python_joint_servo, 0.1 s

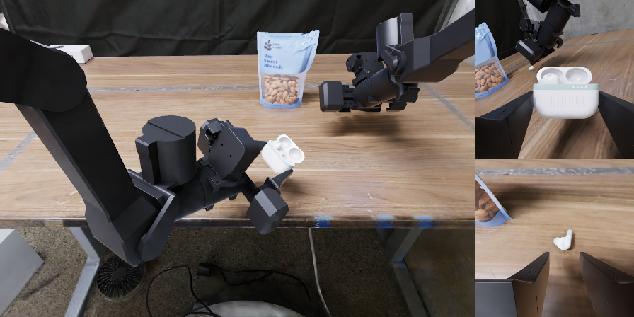R joints -1 127 86 -4 -10 -3, 571 -229 36, 70 16 -70, 14 -99 -9, 28. L joints -33 112 26 77 20 17, 324 -32 82, 59 -79 -14, -80 -55 -24, 57. Camera -18 17 376, 76 2 -65, 1 -100 -2
right.servo_j([-0.014, 2.219, 1.500, -0.067, -0.168, -0.046])
right.gripper.move(0.028)
left.servo_j([-0.577, 1.950, 0.459, 1.347, 0.346, 0.298])
left.gripper.move(0.057)

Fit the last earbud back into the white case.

right.servo_j([-0.017, 2.220, 1.506, -0.068, -0.170, -0.056])
right.gripper.move(0.029)
left.gripper.move(0.017)
